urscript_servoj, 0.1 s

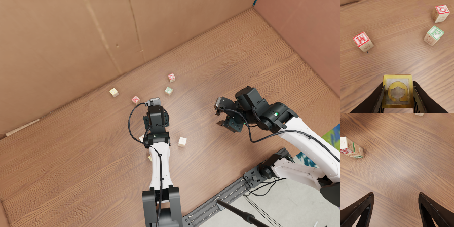R joints 9 71 60 -55 -13 -23, 279 -174 182, 41 28 -87, 56 -83 0, 56. L joints -26 113 73 -7 -5 -4, 471 36 88, 64 -24 -73, -35 -94 0, 29. Camera 199 127 958, 26 -16 -95, -53 -85 0
servoj([0.1496, 1.2305, 1.0406, -0.9654, -0.2346, -0.4027]) # right
rq_move(108) # right
servoj([-0.4499, 1.9702, 1.2710, -0.1184, -0.0788, -0.0626]) # left
rq_move(178) # left

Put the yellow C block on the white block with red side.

rq_move(109) # right
servoj([-0.5101, 1.6697, 1.0529, -0.1824, -0.0105, 0.0073]) # left
rq_move(207) # left
